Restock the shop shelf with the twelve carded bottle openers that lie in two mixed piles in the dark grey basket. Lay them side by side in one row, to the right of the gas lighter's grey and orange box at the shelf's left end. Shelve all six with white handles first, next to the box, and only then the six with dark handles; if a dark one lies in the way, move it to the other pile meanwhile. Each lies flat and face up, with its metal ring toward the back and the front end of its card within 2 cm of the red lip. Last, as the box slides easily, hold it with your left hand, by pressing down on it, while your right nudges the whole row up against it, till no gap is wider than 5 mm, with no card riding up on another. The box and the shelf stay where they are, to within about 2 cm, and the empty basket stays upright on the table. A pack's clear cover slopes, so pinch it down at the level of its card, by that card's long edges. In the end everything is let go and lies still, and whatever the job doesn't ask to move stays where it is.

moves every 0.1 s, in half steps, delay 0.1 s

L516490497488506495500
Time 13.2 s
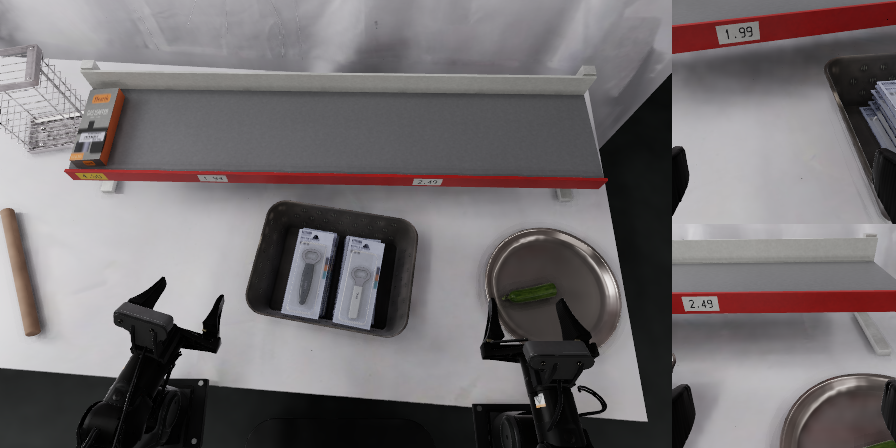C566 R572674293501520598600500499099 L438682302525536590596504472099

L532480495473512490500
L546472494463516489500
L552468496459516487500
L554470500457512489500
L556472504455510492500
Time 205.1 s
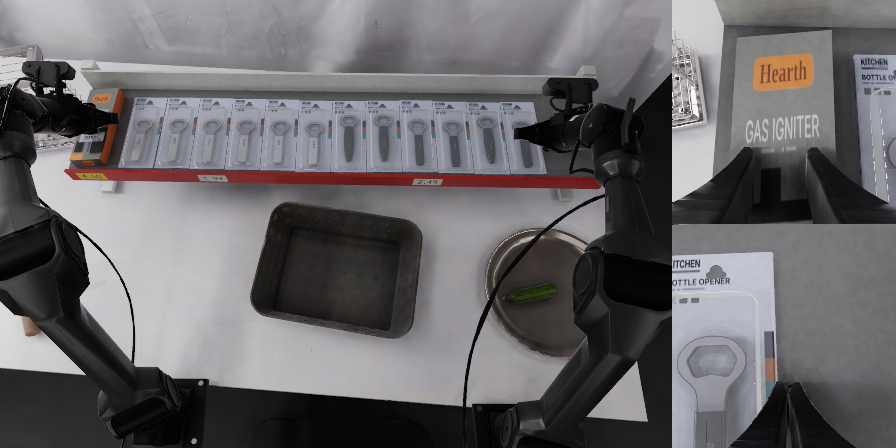C566 R598685377502586551600500496000 L381679386502583556600499497027

R463514495496496500500 L502512496
R465514493 L502510498
R463514493 L502512496
R461514493 L502512496
R461514493 L502512496
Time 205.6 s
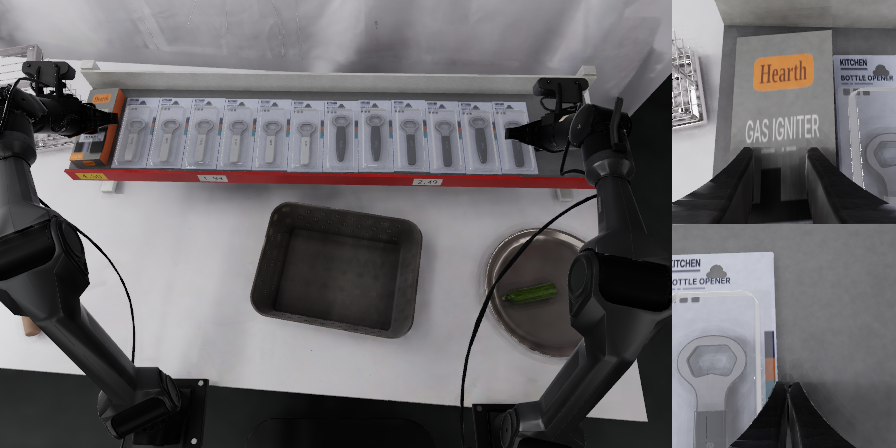C566 R595685377502586551600500496000 L381679386502583556600499497027

R463514493 L502510496
R469514494 L502510496
R473514494 L502512496
R473514494496496502500 L502512496
R473514494496496502500 L502510496
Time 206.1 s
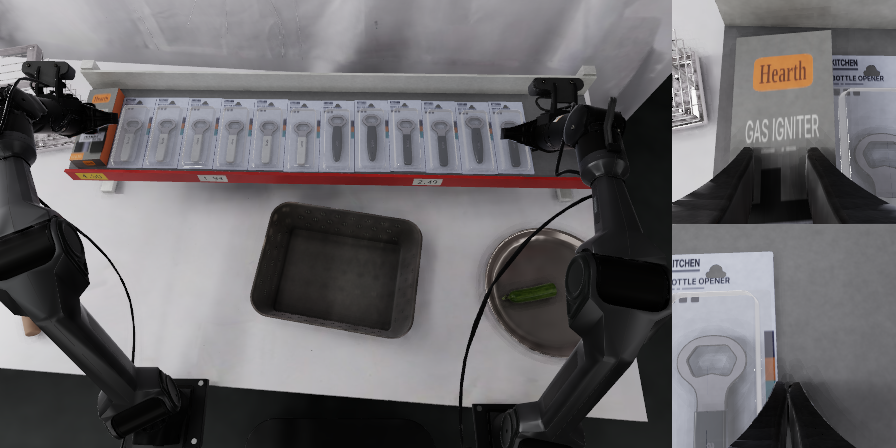C566 R593685377503586551600500496000 L381679386502583556600500497027

R473514494496496502500 L502510496
R473514494496496502500 L502510496
R473514494496496502500 L502510496
R475514494494496502500 L502510496
R479512494494496502500 L502510496
R482512495494498502500 L504510496
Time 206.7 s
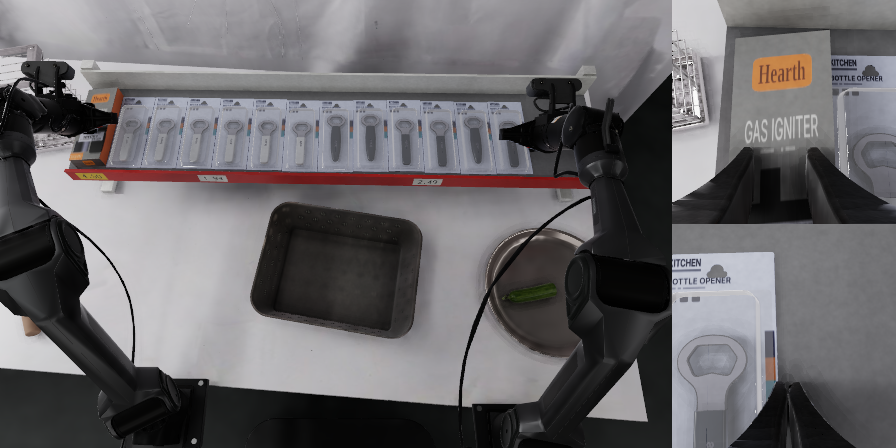C566 R593685377503586552600499496000 L380679386502583556600500497027

R482510495 L502510496
R484510495 L502508496
R484510497 L502508496
R484510497 L502508498
R484510497 L500508498
R484510497 L500506498
R484510497 L502506498
R486510497 L502506498
R484510497 L500506498
R484510497 L502506498
R486510497 L502506498
R486510497 L502508498
R504506496 L502508498
R522502494 L500506498
R532488495 L502500498
R542474495 L502494498
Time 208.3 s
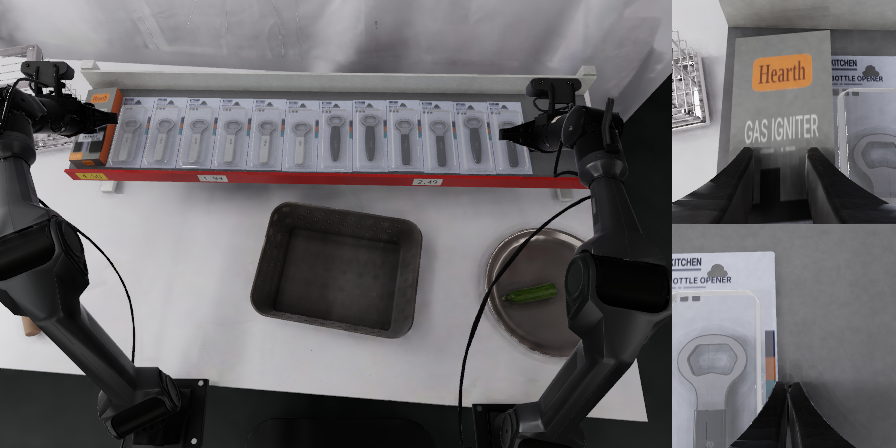C566 R592685377502586551600500497000 L380679386502583556600500497027

R547444484 L502472494
R552416476 L501448492
R552400452508504495500 L501428464
R555392429511506493500 L501408440
R554406417511508493500 L496406426508500503533
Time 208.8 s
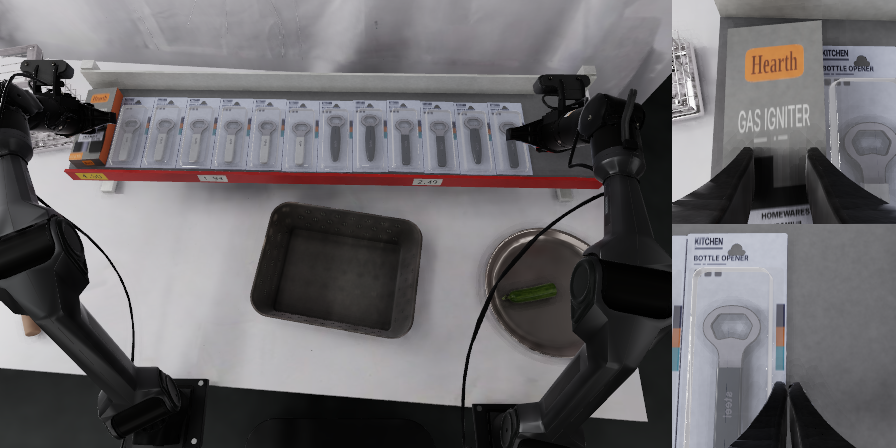C566 R592678370496589545600504500000 L382678383505586551600497496027

R550430420509508493500 L490400431515498507533
R547448430507508493500 L486398447521498510519
R546458448507508493500 L489404465523498508500
R544442448507508493540 L491394459523500508531
R543424440507506493540 L492382446521500508531
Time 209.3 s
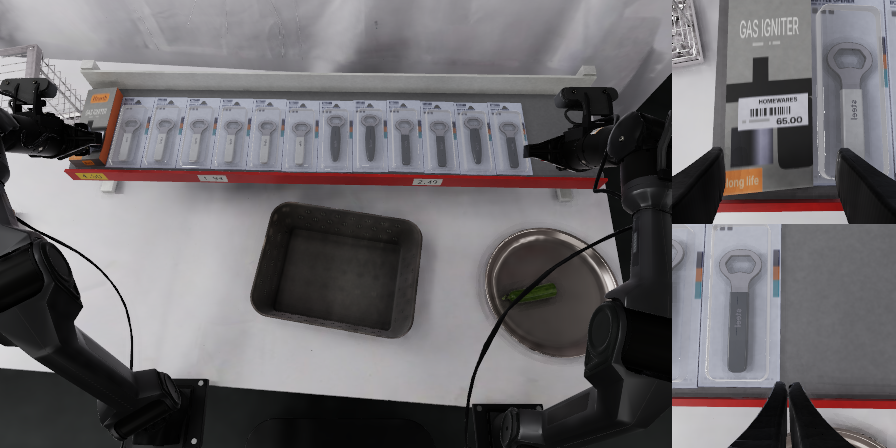C566 R592668356497589546600504500006 L381672368507588548600494496065

R545432454507506493540 L493392462521500510517
R544452474507508493540 L495410484521500510500
R544472493507508493540 L496430502519498509500
R542476499507508493528 L496438506517498509500
R544476499507508493512 L496436506517498509500
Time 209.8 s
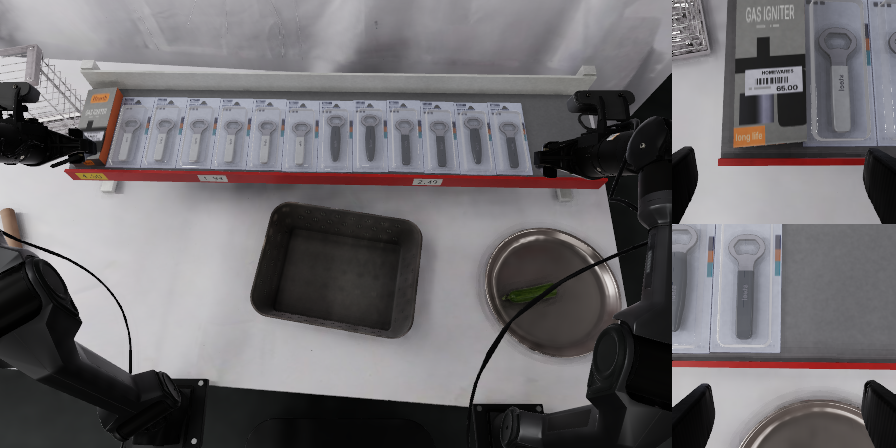C566 R593662349496589546600504501081 L381666361507587549600494496089

R544476499509508493500 L496436506517498509500
R536476499507506493500 L494444506517498509500
R522480502507504493500 L494460506513498507500
R512486505506502496500 L494478506508500503500
R508492505 L496490506
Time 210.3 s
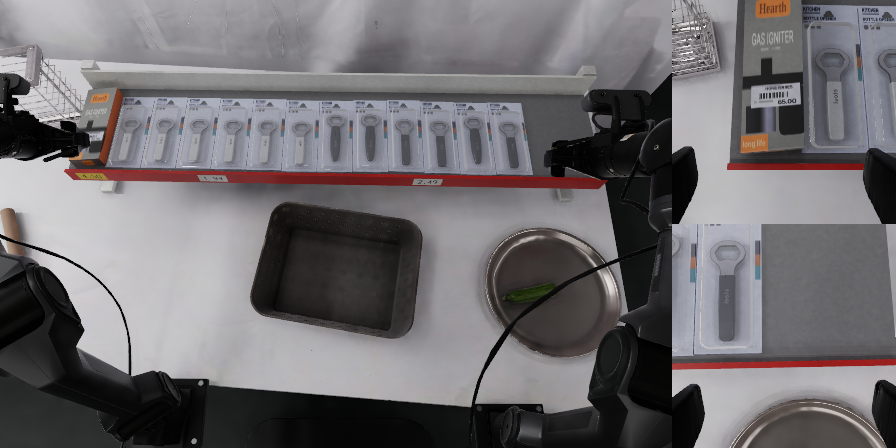C566 R597660349499588548600502497088 L381659362504584555600498496089

R506496504 L498498502
R504498502 L498502502
hold
hold
hold
